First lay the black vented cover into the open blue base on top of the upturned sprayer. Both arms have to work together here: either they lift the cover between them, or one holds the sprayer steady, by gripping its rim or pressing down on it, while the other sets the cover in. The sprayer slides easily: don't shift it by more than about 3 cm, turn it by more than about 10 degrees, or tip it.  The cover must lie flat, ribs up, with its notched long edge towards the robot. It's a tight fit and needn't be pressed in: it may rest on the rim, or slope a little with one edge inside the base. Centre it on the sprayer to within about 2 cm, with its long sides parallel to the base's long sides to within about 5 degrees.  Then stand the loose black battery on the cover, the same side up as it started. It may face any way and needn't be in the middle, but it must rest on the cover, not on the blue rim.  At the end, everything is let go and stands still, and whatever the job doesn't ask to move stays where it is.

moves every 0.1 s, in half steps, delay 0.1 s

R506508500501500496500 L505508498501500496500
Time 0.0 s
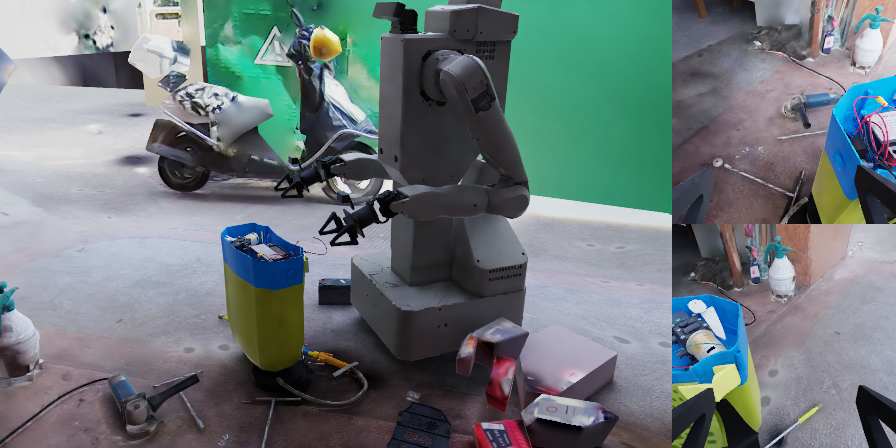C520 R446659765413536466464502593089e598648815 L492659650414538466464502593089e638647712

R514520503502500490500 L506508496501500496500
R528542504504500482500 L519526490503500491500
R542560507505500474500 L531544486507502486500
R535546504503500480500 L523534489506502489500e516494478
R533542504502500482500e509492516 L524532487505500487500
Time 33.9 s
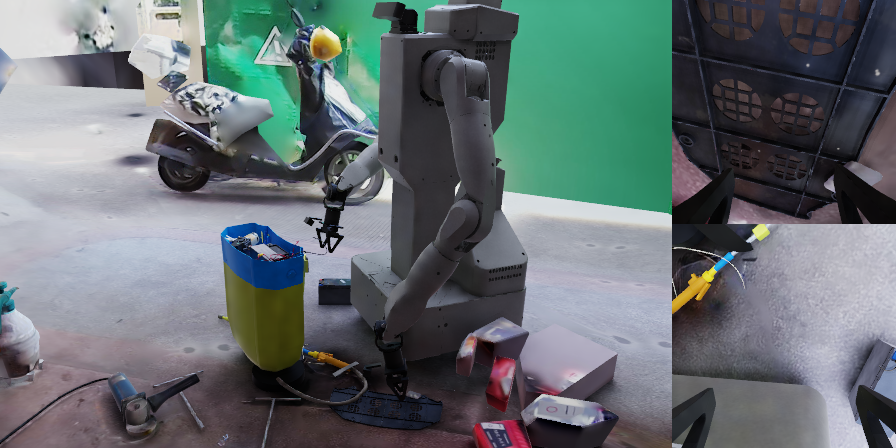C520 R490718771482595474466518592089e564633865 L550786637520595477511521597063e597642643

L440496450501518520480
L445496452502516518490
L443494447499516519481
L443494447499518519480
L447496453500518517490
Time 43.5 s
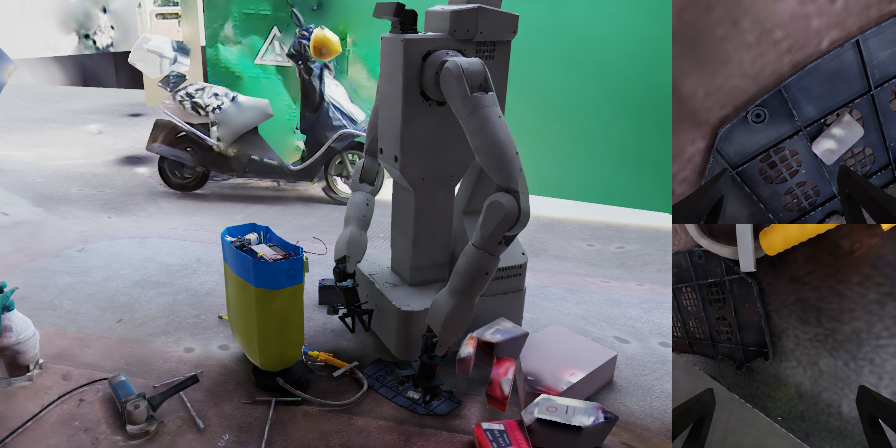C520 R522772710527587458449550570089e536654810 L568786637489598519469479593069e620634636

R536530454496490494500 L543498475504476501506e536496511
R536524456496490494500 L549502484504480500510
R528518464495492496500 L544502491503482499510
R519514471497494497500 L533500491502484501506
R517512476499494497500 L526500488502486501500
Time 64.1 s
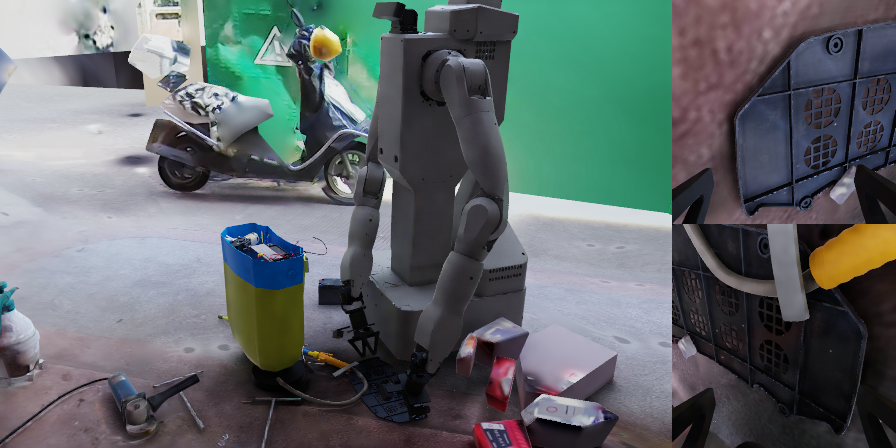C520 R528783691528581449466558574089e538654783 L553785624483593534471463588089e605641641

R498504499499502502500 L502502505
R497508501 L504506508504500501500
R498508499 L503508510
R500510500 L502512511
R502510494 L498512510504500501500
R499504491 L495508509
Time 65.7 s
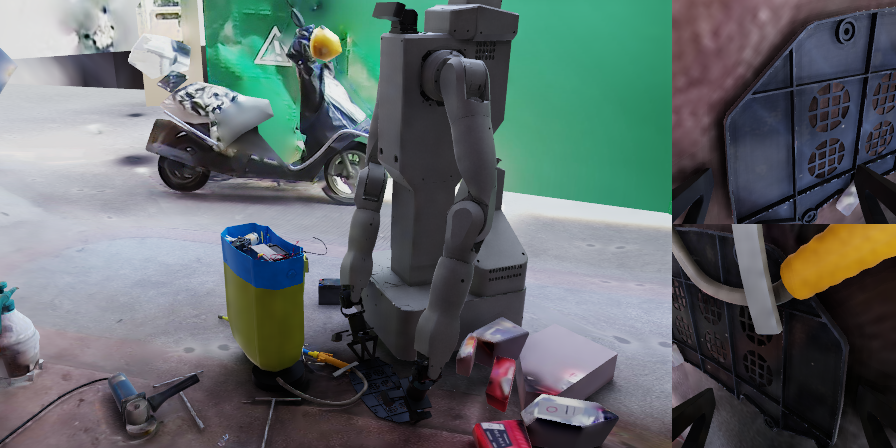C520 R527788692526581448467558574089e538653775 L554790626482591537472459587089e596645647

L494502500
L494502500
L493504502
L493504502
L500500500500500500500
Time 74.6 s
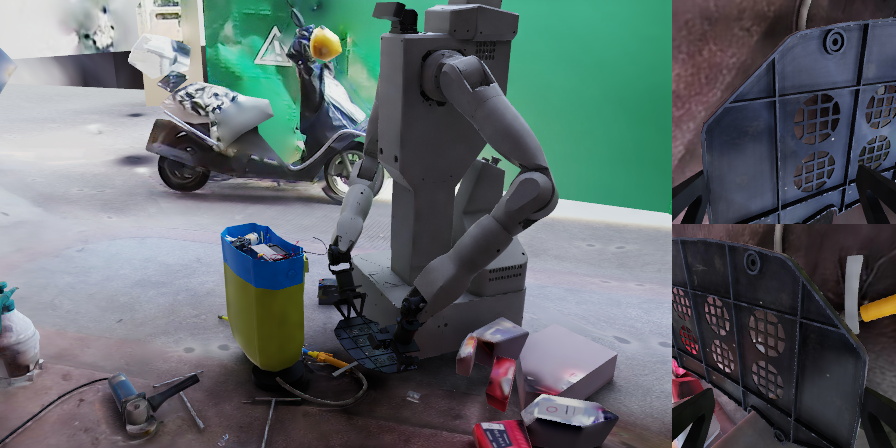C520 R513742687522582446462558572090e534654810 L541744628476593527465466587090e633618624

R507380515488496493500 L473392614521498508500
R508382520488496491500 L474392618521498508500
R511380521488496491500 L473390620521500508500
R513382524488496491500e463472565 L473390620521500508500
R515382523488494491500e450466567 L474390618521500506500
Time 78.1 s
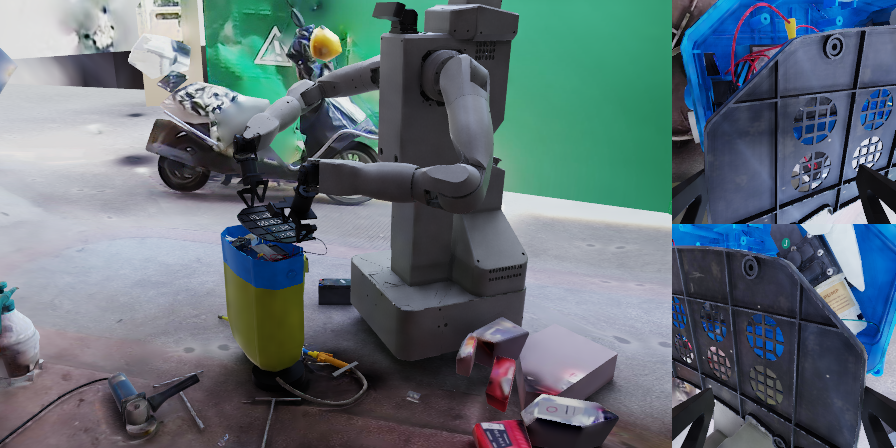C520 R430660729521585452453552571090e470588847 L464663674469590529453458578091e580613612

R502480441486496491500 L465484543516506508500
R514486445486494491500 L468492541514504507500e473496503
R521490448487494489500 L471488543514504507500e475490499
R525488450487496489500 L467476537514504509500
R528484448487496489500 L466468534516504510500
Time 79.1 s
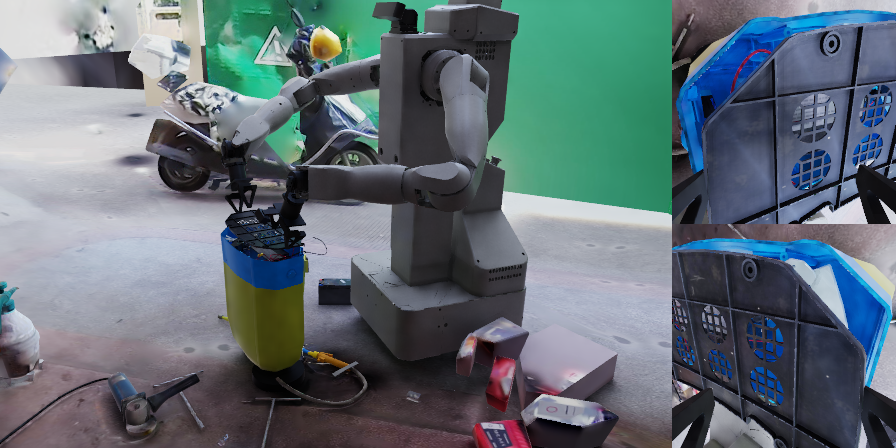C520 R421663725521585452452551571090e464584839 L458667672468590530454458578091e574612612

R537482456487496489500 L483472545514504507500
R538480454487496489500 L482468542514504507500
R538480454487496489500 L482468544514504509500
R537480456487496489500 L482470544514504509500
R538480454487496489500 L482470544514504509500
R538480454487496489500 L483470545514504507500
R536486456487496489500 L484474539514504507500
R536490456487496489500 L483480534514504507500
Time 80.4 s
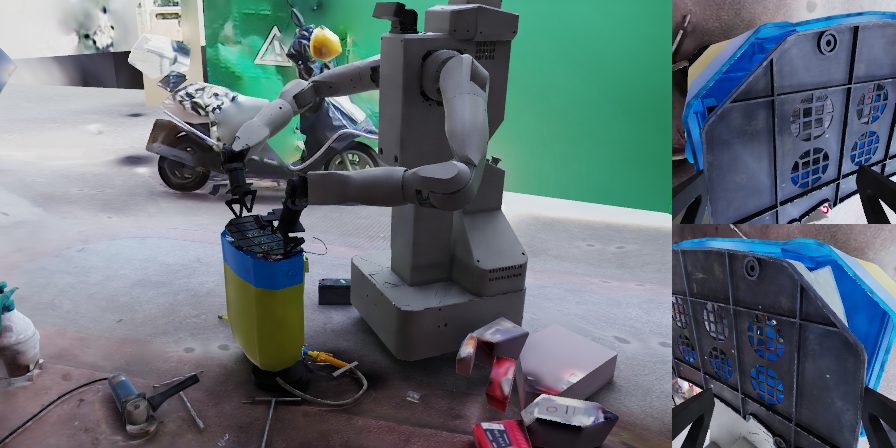C520 R421668724522584451452553570090e464587837 L457671669468589532456456578091e575611611

R517504476492498493500 L494498517511504506500
R516502480492498493500 L495498513509504505500
R510504484492498493500 L498500510508502503500
R506504489493498495500 L499500502506502502500
R501506496 L499500497506502502500
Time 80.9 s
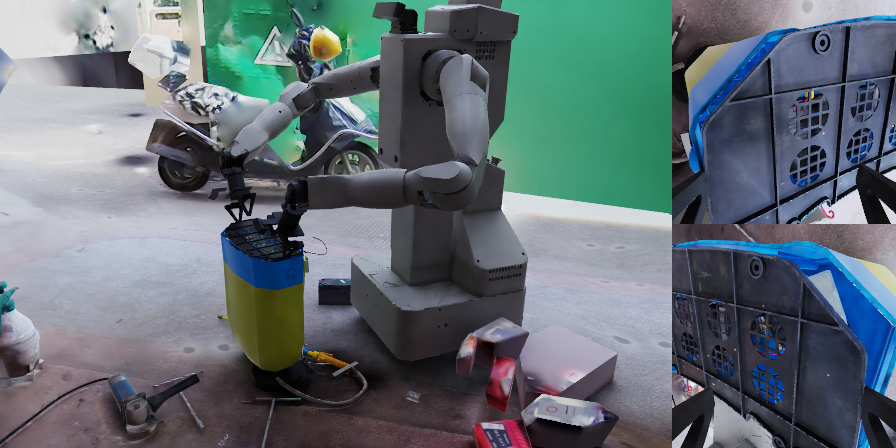C520 R421671723524582448454556568090e465588836 L457672668467587536458453577091e576611611

R498502506 L504500489
R493500512 L511500483
R483498528 L519496471
R474492537 L526494458
R462478552 L526482452
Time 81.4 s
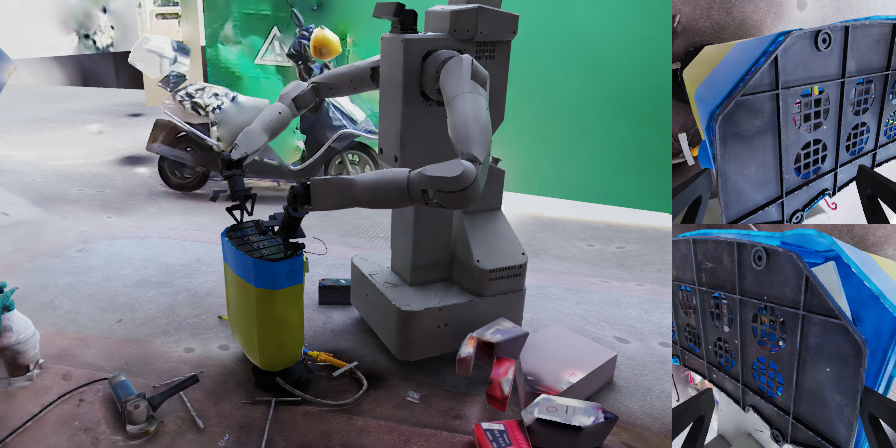C520 R422671725528580446454560565090e464587837 L459672665466586539459450576090e578609609

R452466561 L524468451
R461468541 L513472471
R465472543500504506500 L519478473499498504500
R474478554500506506500 L529476472498498506500
R478486565500506504500 L537474469498498506500
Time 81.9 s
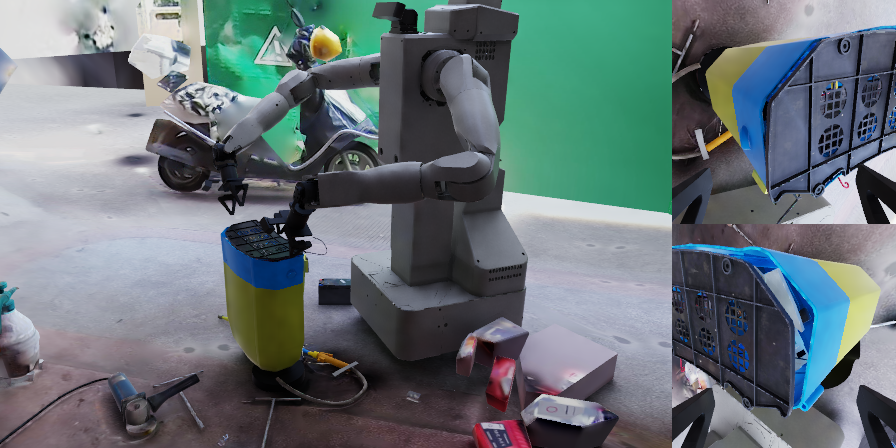C520 R413666737525581446453558567090e464577842 L464666657465585538459449576090e586603605

R482498577504510508500 L543484458493494506500
R491504578502512511500 L544490463493492508500
R496506580502514511500e550520572 L552494470493494508500
R498506557502510507500e541528551 L538498484496498505500
R509518561502510507500e545524553 L532498484497496503500e540486496
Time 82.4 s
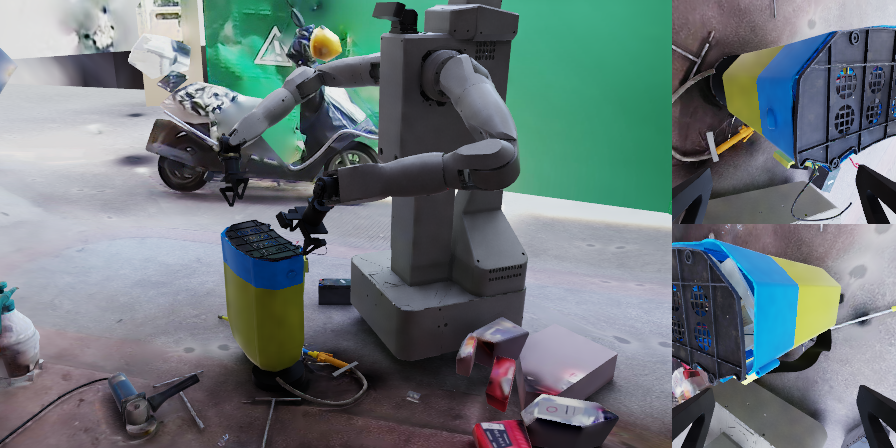C520 R409664753513583446454553571090e471576855 L474662649458584533459450576090e598595600

R525530571504512506500 L529492485497496508500e541486498
R530532581505514508500 L538496484497496508500
R515516559504510506500 L538510489
R523516547504508506500 L521506489496498500500
R537520537504508508500e542510541 L510498495
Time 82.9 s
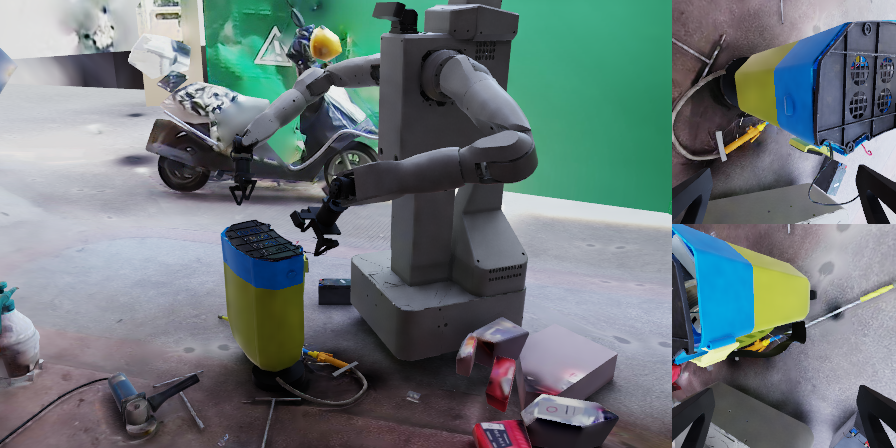C520 R413670769503586449458547577090e481578868 L481662646454583530459450576090e607590599

R553524541504510506500e552510549 L510496495499498504500
R546532543506508502500 L508496495
R554540545506508500500 L504500495
R557536536508508503500
R560528528505510504500
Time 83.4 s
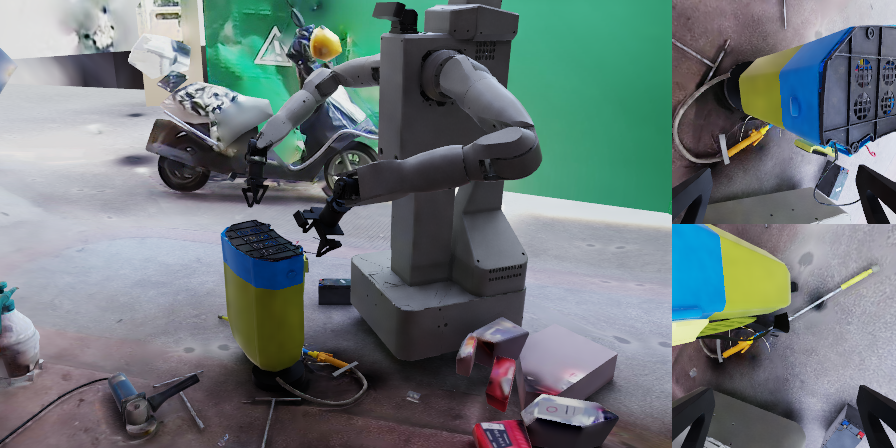C520 R423676777495588453461541582090e489578876 L482661644452583529459450576090e609588598

R546520521502506501500 Le504512506
R545524527504506500500 Le504514506
R551528529508508503500e535506526 L504506506
R558532534507510505500e543506529 L510512508
R556530527504508501500e534506523 L505504504
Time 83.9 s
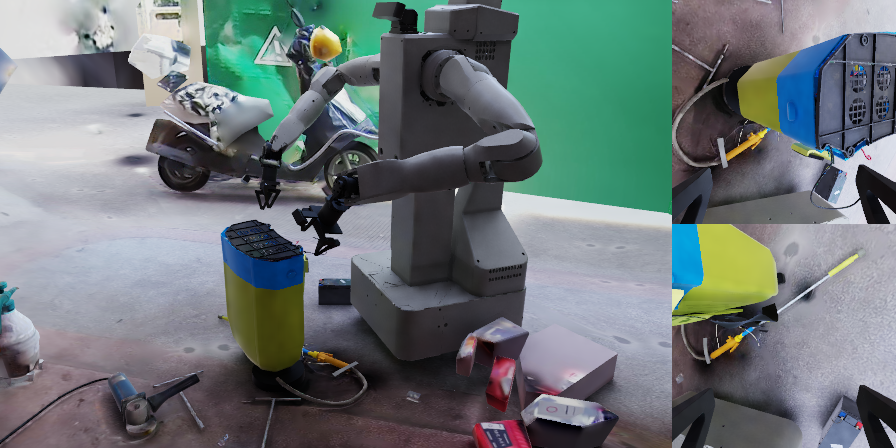C520 R433680782489589457464537586090e496577881 L481660644451582528459449576090e609589599

R565536532506508500500
R565538537508508501500
R564534534508508503500
R542522524506506502500
R544522525506506500500
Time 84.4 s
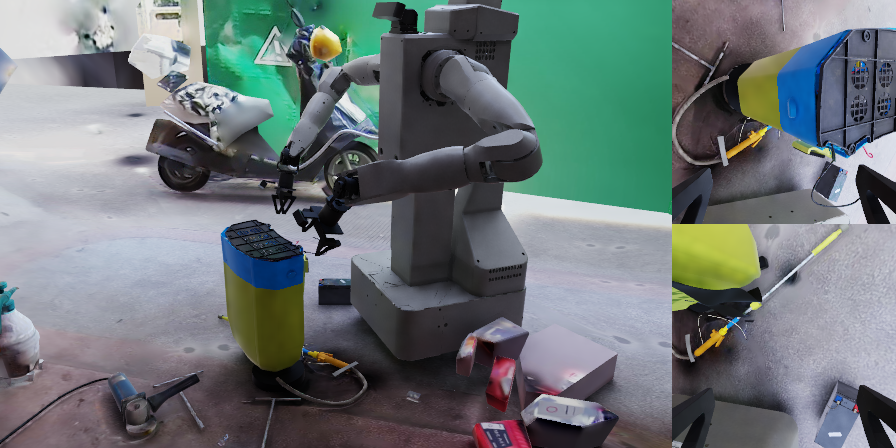C520 R447688789484591462469532590090e503577886 L482660644451582528459449576090e609589599

R550526527506508502500 Le504512506
R561530531506508502500 Le504514506
R552526528506506500500 L502506505
R550526527506506500500 L506512507
R548526526506508502500 L501504503
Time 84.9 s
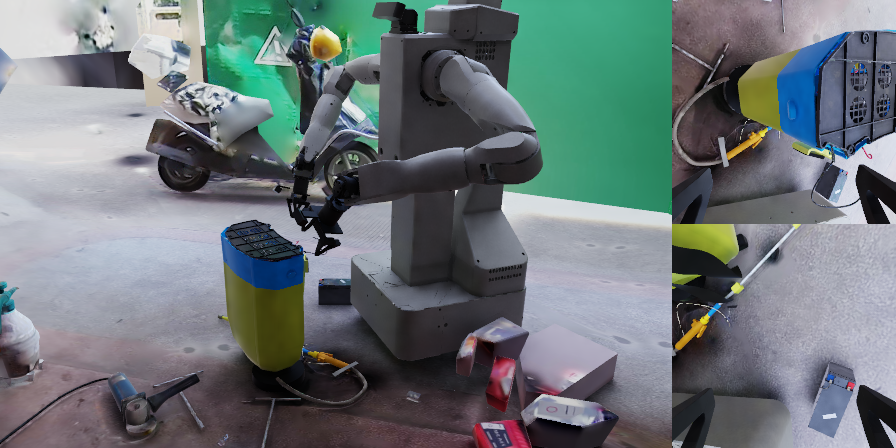C520 R459695796481593468474526593090e507576889 L481660644451582528459450576090e610591599

R557530530508508503500e527506512
R550526527506506500500e524506511
R559532530506508500500e524508511
R569538534508508501500
R581546540511508500500
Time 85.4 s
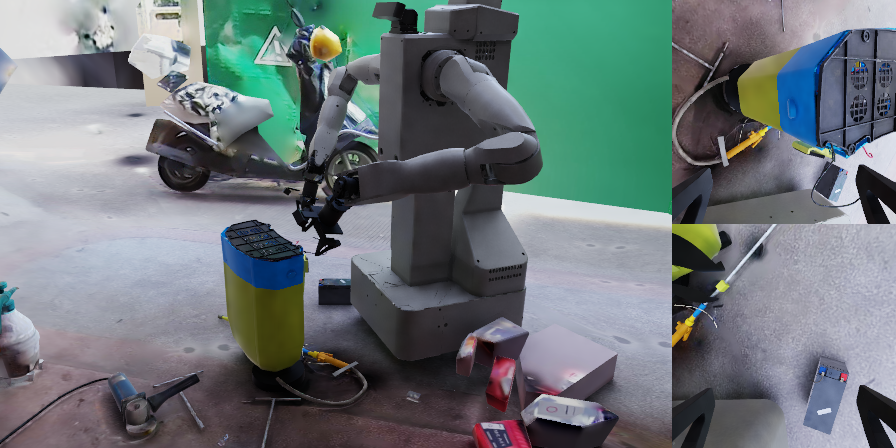C520 R468699800475593473479522595090e511577891 L482660644451582528459450576090e610591600

R556530527507506498500
R541528517504506500500 Le504512506
R536534518505508504500 Le506514507
R550546525508508503500 L503504503
R549538516505504498500 L505508504
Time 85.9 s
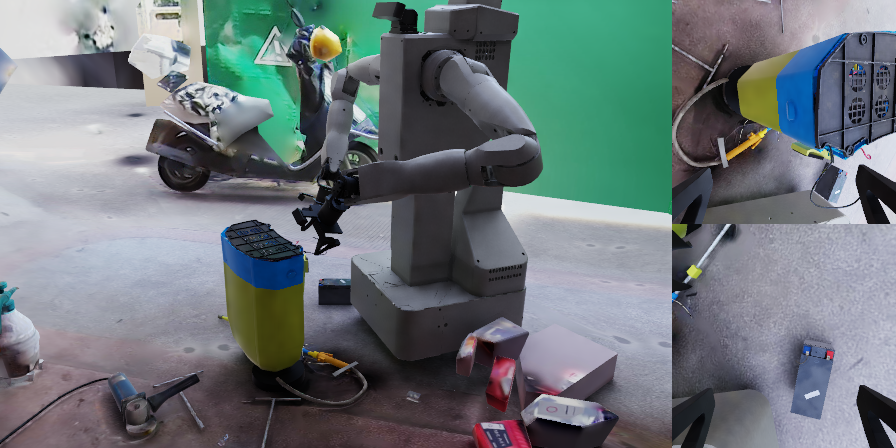C520 R480708807472594481485516598090e513579891 L481660644451582528459449576090e610593600

R539540515504504500500
R529546513505506504500e515536495
R537558520508508503500e518544492
R555574518506508500500e519554488
R563588521507508498500
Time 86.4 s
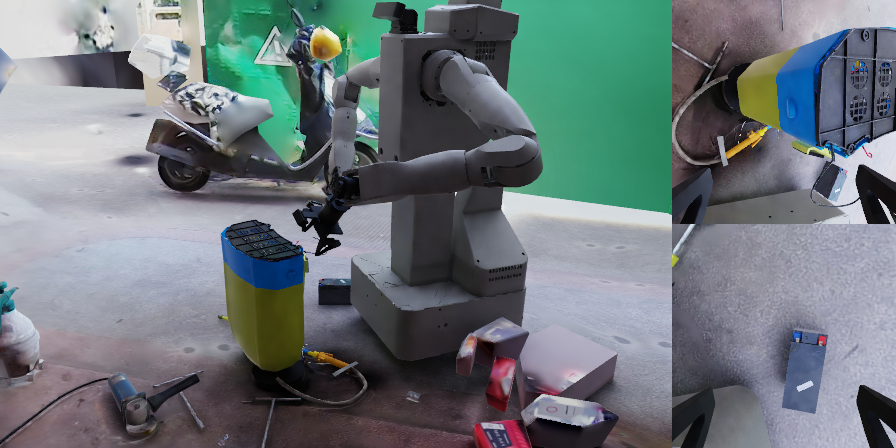C520 R487717810469594486489512599090e515585890 L482660645451582529459449576090e611593601

R558582517508506496500
R536572507504504500500 Le504512506
R519568501503506503500 Le506514507
R520568503505506504500 L503504503
R529570502504504501500 L507506505
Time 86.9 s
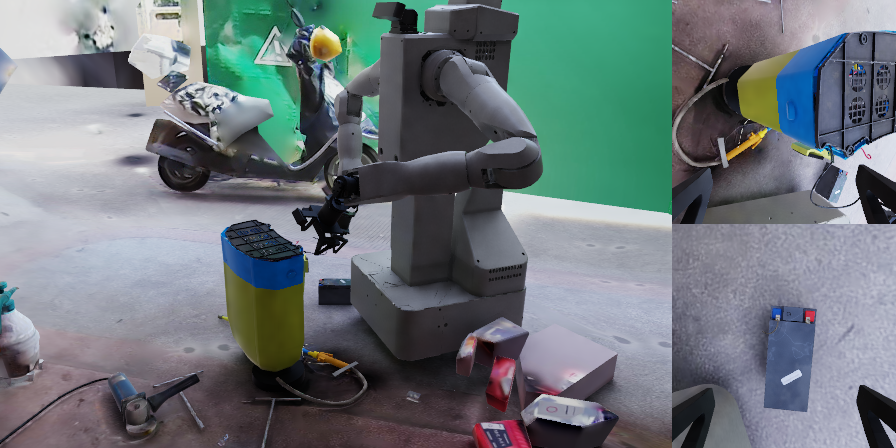C520 R496736814468594492494506600090e518598885 L481660644451582528459449576090e611594601

R535574504504504500500e528560476
R530570507504504500500e530556477
R524546505
R526540505503502499500
R513534505504504501500 Le504512506
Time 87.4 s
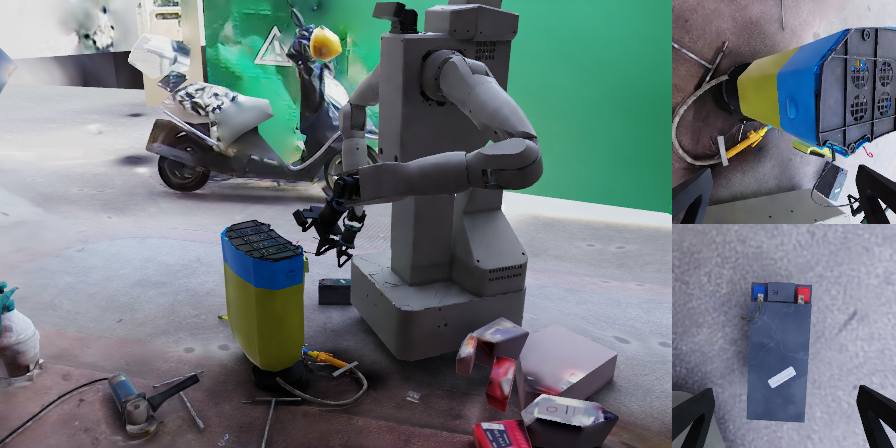C520 R502751816468595497497503600090e522610880 L482660645451582529459449576090e611595601

R510534502 Le504514508
R511530498 L501504503
R513524500 L504508508
R511520504502502501500
R508512503
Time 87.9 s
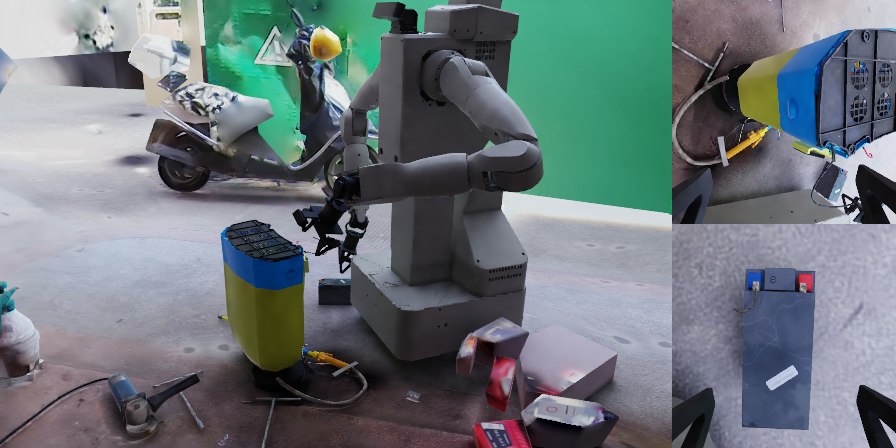C520 R504757816466594498498501600090e523615877 L482660644451582528459449576090e612596602

R508512501
R506514500
R508516503502502501500
R508516503
R509510499 Le504512506
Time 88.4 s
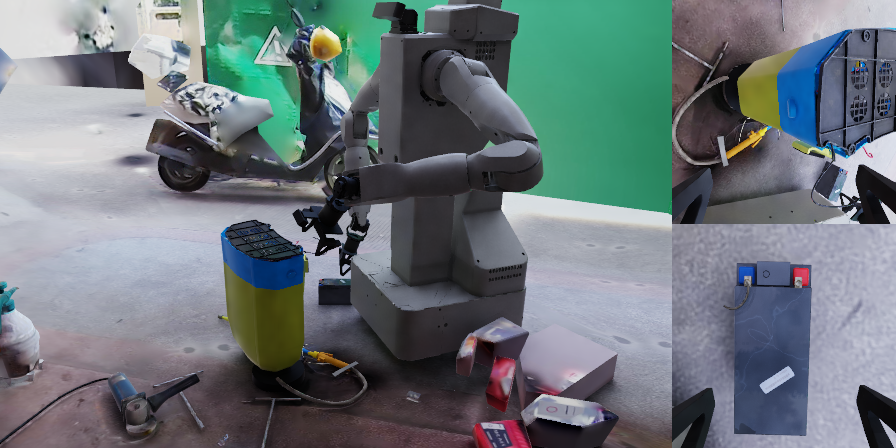C520 R505760817466594499499500600090e524617875 L482660644451582528459449576090e612597602

R506504500 Le504512506
hold
L501502503
hold
hold
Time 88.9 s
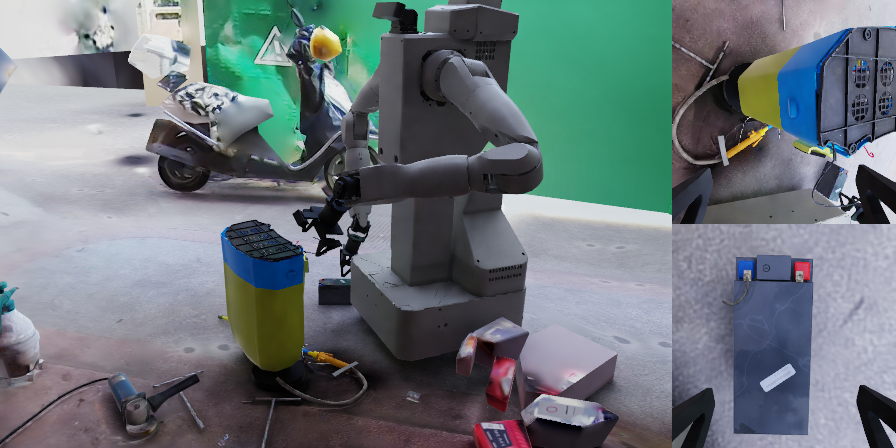C520 R505761817466594499499500600090e525618874 L482661644451583528459450576090e612598603

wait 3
R493508495500502500500
R486516493500504500500
R478534485501508498500
R468548477500508500500
R474552478
R485552482
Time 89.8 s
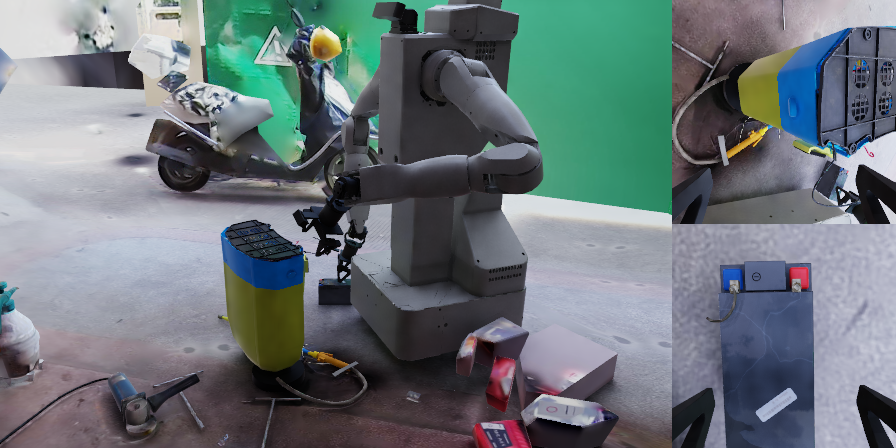C520 R502769816465594502504499600090e525623870 L482661644451583528459450576090e612598603

R494552493
R494552500
R496542499
R498532495e519526477
R500518496499502497460e515514488
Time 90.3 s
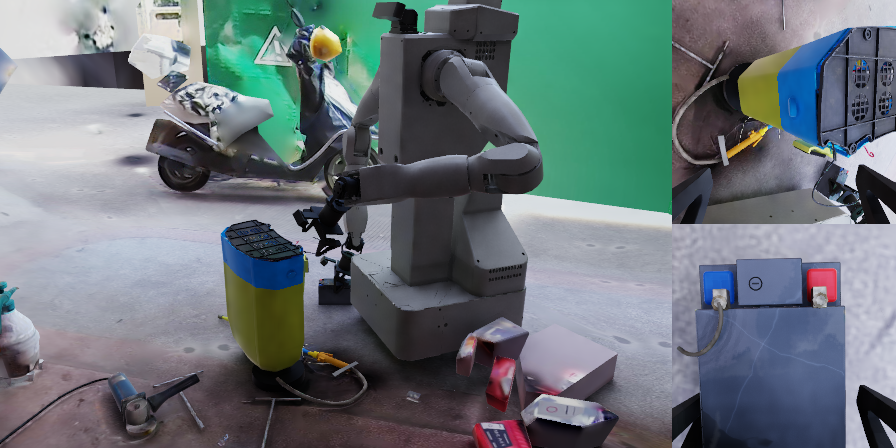C520 R498780815465594502504499600090e527631862 L482661644451583528459450576090e612598603

R506508496499500497460
R510504502501498498460
R504502500500498500460
R504502500500500500460
R506502502500500500460
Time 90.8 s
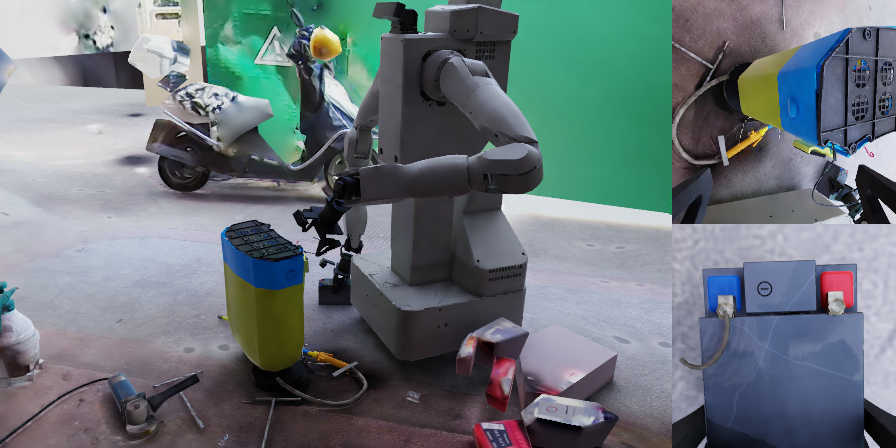C520 R498781814465594502505500600066e528632861 L482661644451583528459450576090e612598603

R506494500
R506486500
R506466502
R500446504
R486424503499498502490
R464410500498498506490
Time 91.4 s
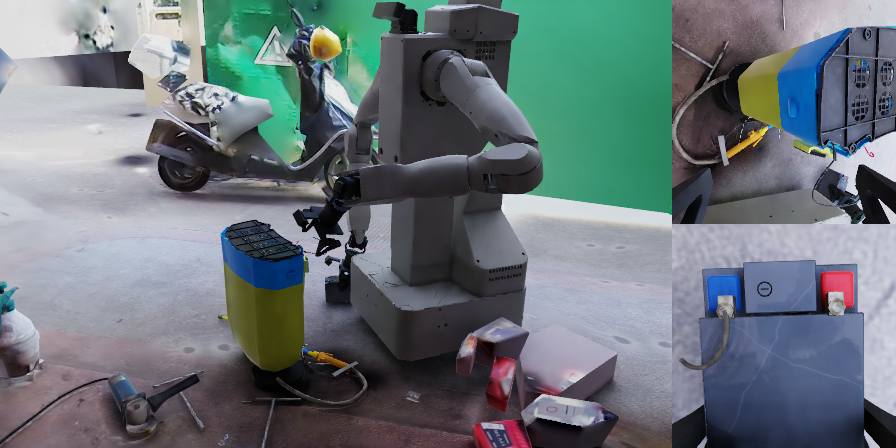C520 R506776816470595503504498600066e528628865 L482661644451583528459450576090e612598603

R445392499497488509490
R437380496496478511490e480420565
R439372497497470509490e480410567
R447370500497466508490
R452370502499462504490
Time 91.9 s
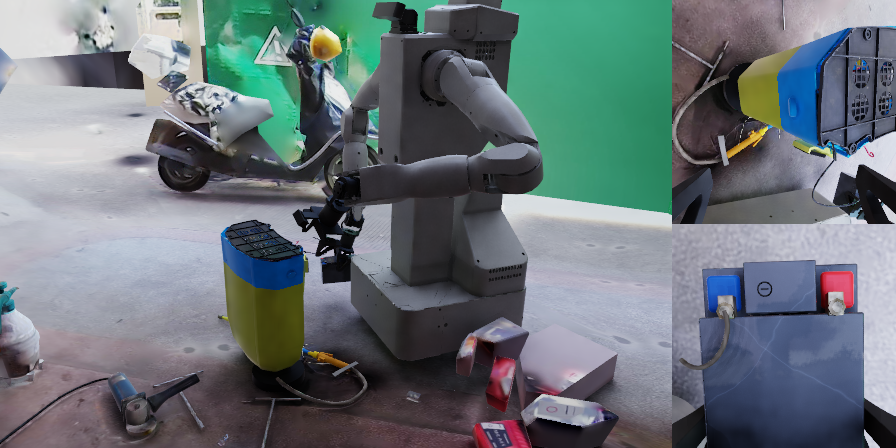C520 R500752815469595497486499599066e524611879 L482661644451583528459450576090e612598603

R449366500498462506490
R440364495497464509490
R434362488496464511490
R435364480497462509490
R437366475495462509490
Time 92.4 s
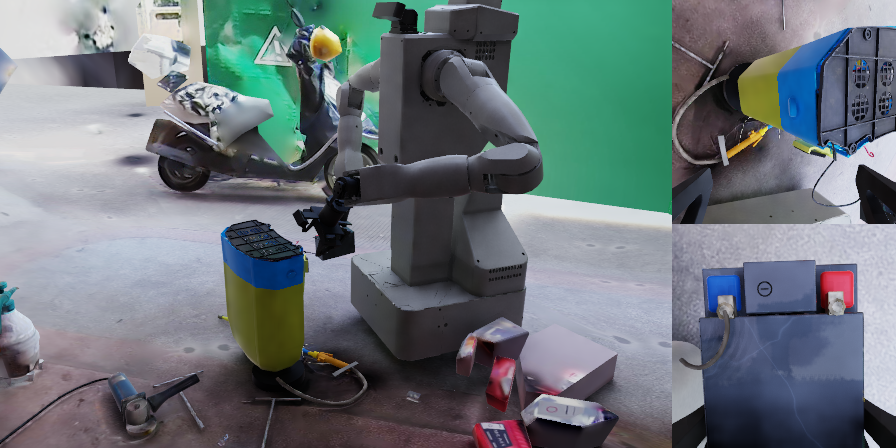C520 R496725817474596488454499589066e519588890 L482661644451583528459450576090e612598603

R438370466495462509490
R435370463495462509490
R431374455495462509490
R429374448494462511490
R430378440494462511490
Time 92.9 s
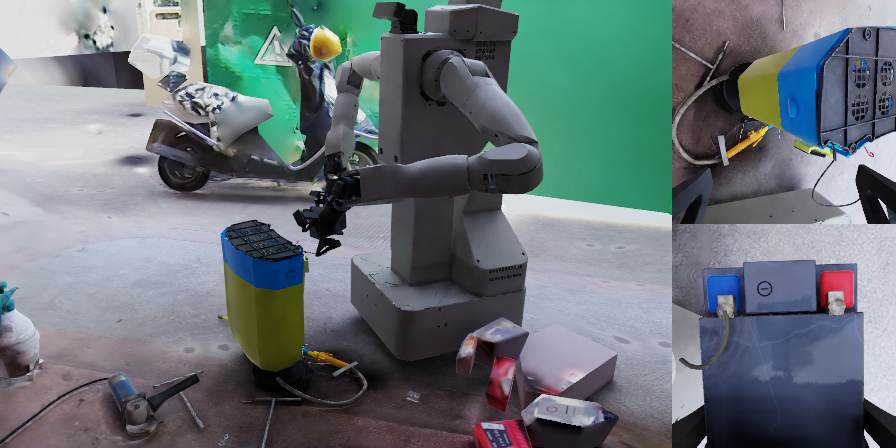C520 R488700812482596479427501568066e519570896 L482661644451583528459450576090e612598603

R432380435492462510490
R434380431493462508490
R434380431493462508490
R434378431492462510490
R434378431491460512490
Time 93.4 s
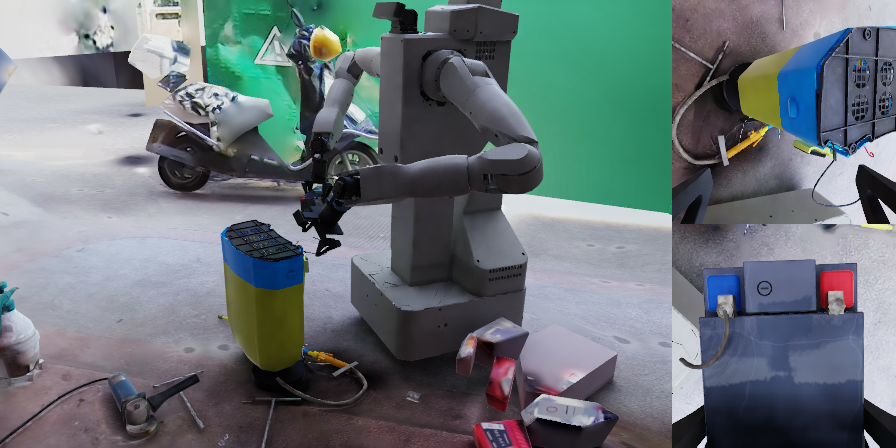C520 R478678801492596473409504540066e517562897 L482661645451583528459450576090e612598603

R436378430492460510490
R437378428493462508490
R437384417492462510490
R437388404490462509490
R443408400488470508490
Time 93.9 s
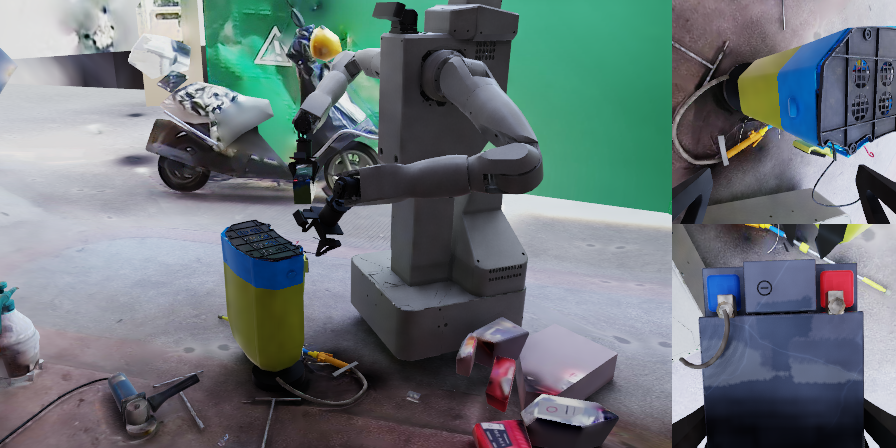C520 R468656789502596471400504508066e513564894 L482661645451583528459450576090e612598603

R450424403489476507490
R456434411491478507490e452568457
R460442413492482505490e452570450
R460450406493484508490e447570442
R461458403493486506490e439564435
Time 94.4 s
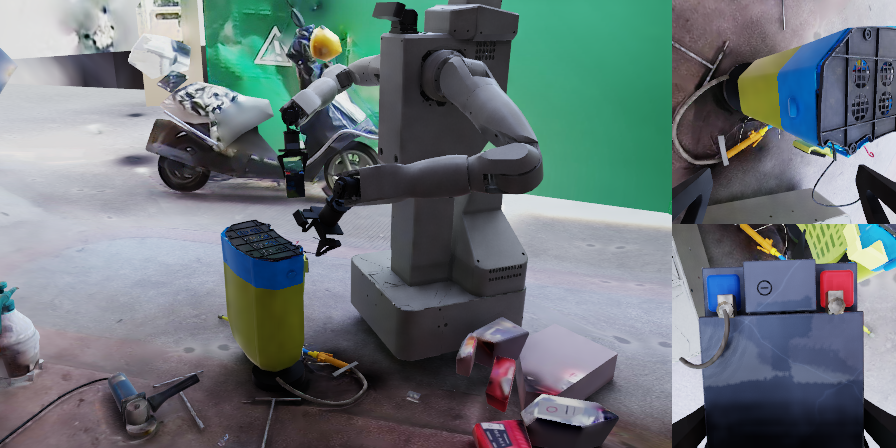C520 R460647772506595470401503490066e502578885 L482661645451583528459450576090e612598603

R468456395490484503490
R470450397488486504490
R461450404490490509490
R457454408492492510490
R462454407492490505490
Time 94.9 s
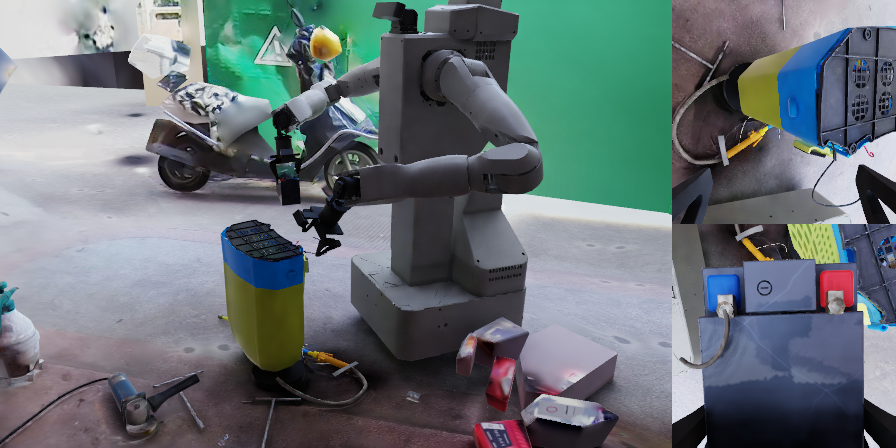C520 R455647753510595471402504481066e489591870 L482661645451583528459450576090e612598603

R466452408492490505490
R468448403489490507490
R466446402490490505490
R464448406492490505490
R462448405491490507490
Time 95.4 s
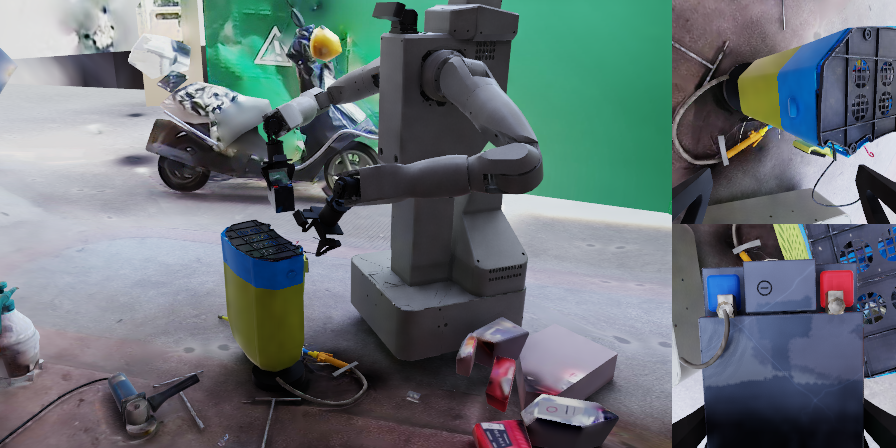C520 R451649736513595472403505475066e479597854 L482661645451583528459450576090e612598603

R463444403489490507490
R467442405490490505490
R465442404490490505490
R466442402489488507490
R466442407489490507490
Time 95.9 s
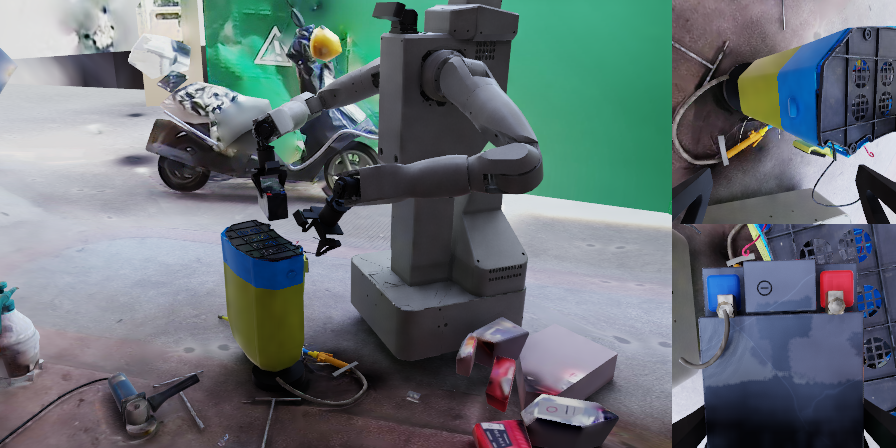C520 R445650719514595473405505468066e470599837 L482661645451583528459450576090e612598603

R471448411490492505490
R477452419490494503490e472482438
R478456428490496505490e475482446
R483448449490496505490
R482444455489498502490
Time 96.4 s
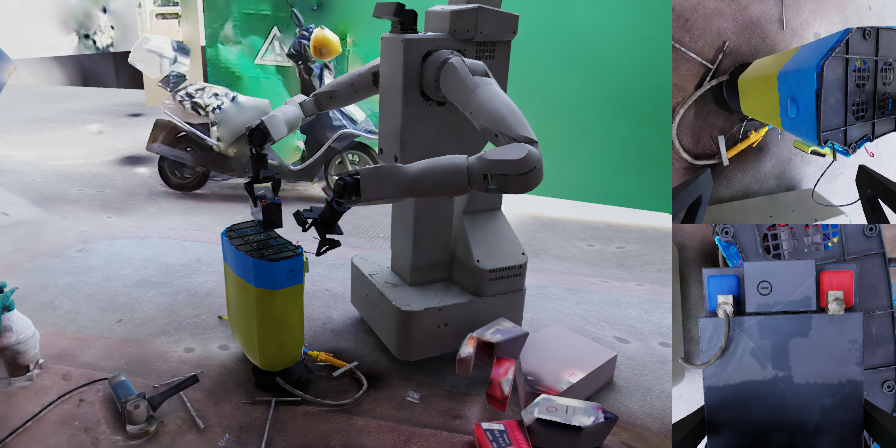C520 R442653706514595474407504464066e466600824 L482661645451583528459450576090e612598603

R480448456490498503490
R479452454490498505490
R482448455490498505490
R487446459489498502490
R488446464489498502490
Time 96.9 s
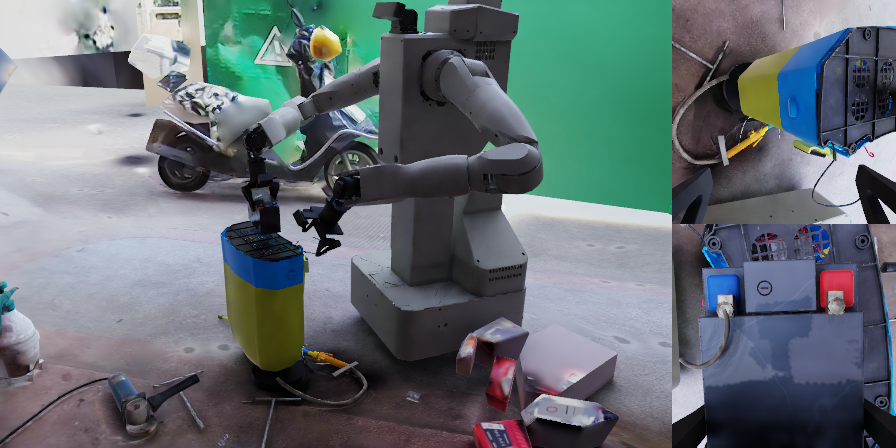C520 R441655702514595474407504464066e465600819 L482661645451583528459450576090e612598603

R485448465490498505490
R486450463490498503490
R486448463490498503490
R487444465488498504490
R488440470488498504490
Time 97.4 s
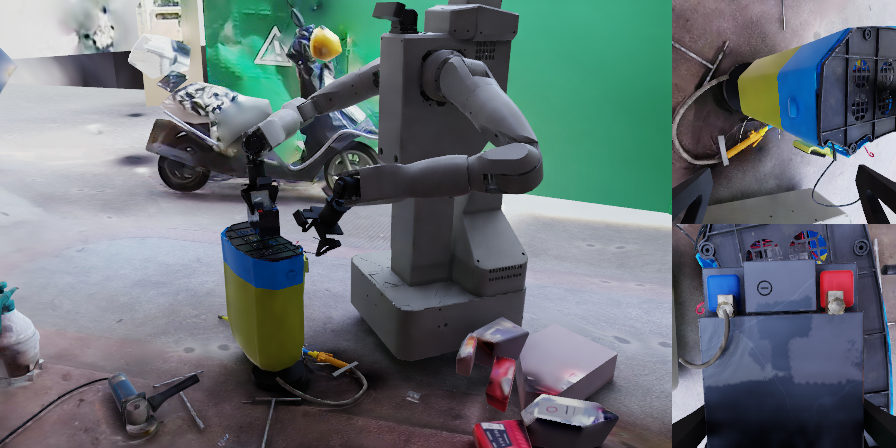C520 R441657699515595474407504464066e465601817 L482661645451583528459450576090e612598603

R486440474490500503490
R486438476490500503490
R486436474490498503490
R484436473488498504490
R484436473488498504490
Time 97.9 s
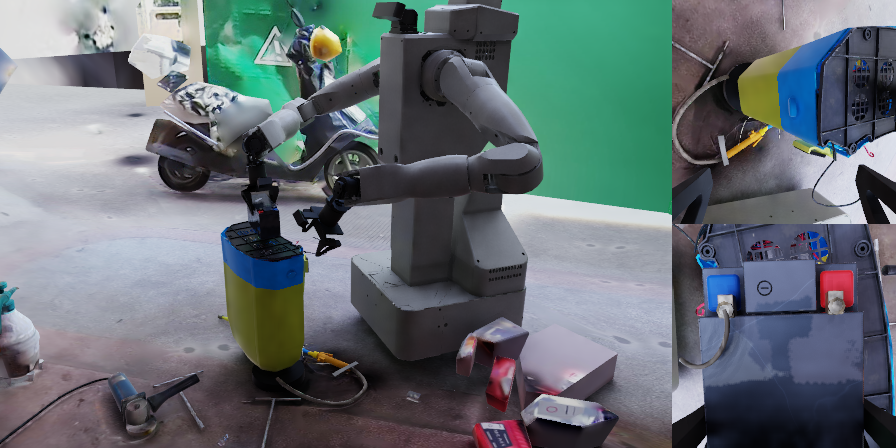C520 R441657699515596474407505464066e465601817 L482661645451583528459450576090e612598603

R484438473490498505490
R486436474490498503490
R486436474489500502490
R486438474488500504490
R486438474490500505490
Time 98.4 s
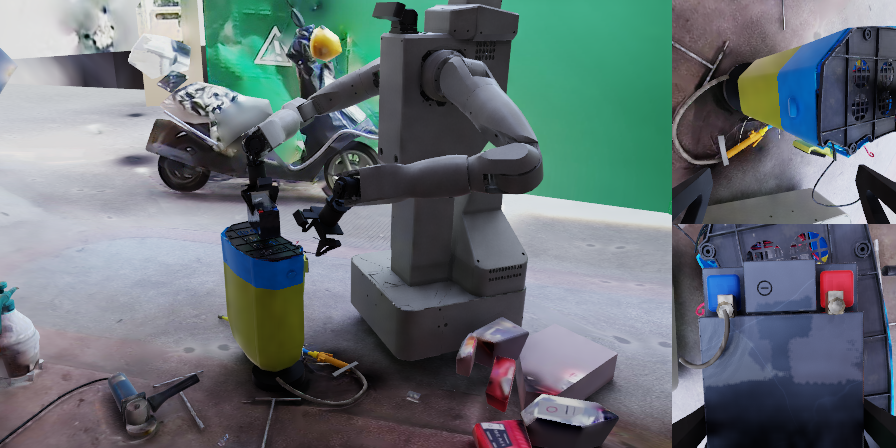C520 R441657699515595474407504464066e465601816 L482661645451583528459450576090e612598603

R488438474490498503490
R488436474489498502490
R486436474488498504490
R484436473490498505490
R486436474490498503490
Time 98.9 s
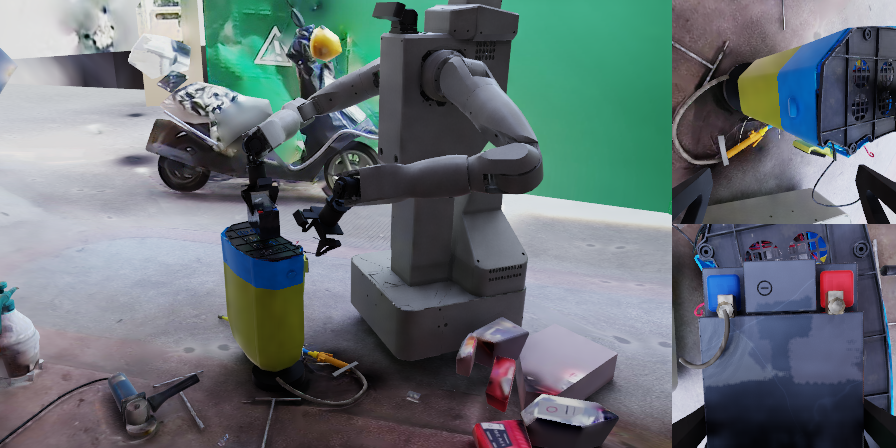C520 R441657699514596474407504464066e465602817 L482661645451583528459450576090e612598603

R486436474489498502490
R486438474488498504490
R486438474490498505490
R486438476490500503490
R486438476490500503490
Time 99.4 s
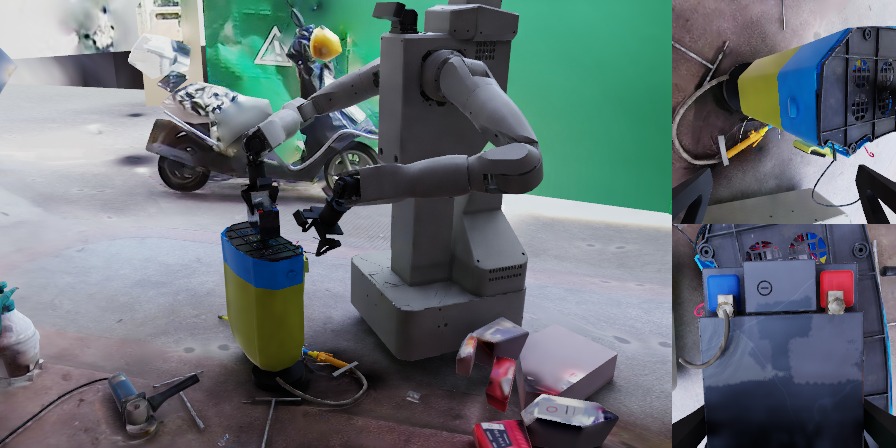C520 R441657699515595474407504464066e465601816 L482661645451583528459450576090e612598603

R486438474488498504490
R486438474488498504490
R483446470489494502490
R481454470490492503490
R478462466490490503490
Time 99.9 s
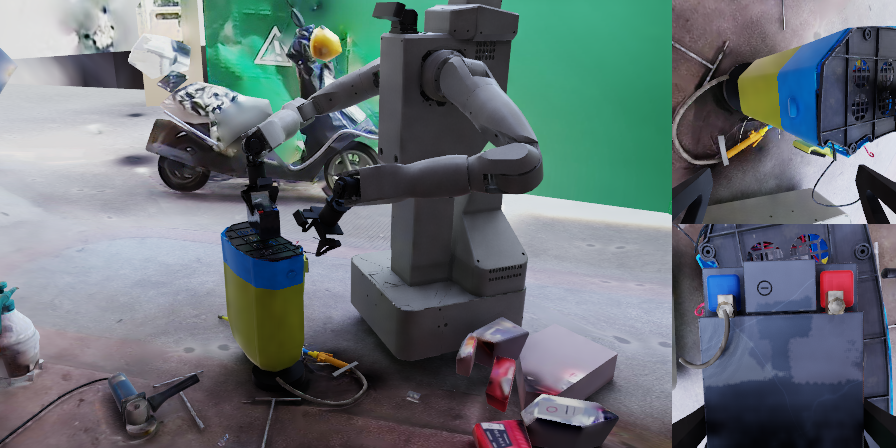C520 R441658699515595474408505462066e465602816 L482661645451583528459450576090e612598603

R479466465490490505490
R482466468488492504490
R485466471489496502490
R489470477490498503490
R492474482490500503490
